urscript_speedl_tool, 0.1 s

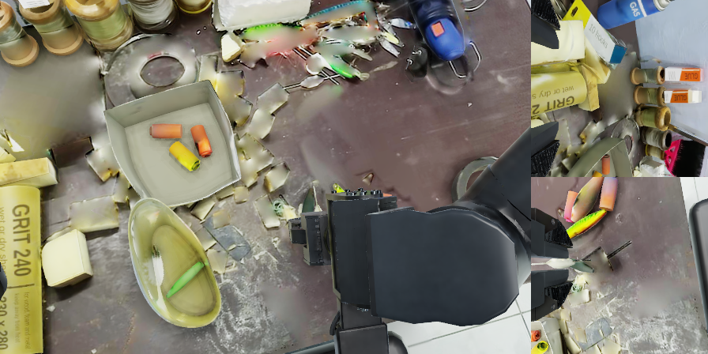R 73 676 151, -6 96 29, -99 -3 -10, 13. L -376 623 112, 0 57 82, 100 0 0, 82. Camera 767, 0 95 31, 100 0 0

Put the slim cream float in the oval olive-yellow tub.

speedl(in_tool([0.006, 0.137, -0.056, -0.18, 0.32, 0.56]), a=5) # right
rq_move(255) # right
speedl(in_tool([0.000, 0.000, 0.000, 0.00, 0.00, 0.00]), a=5) # left
rq_move(0) # left
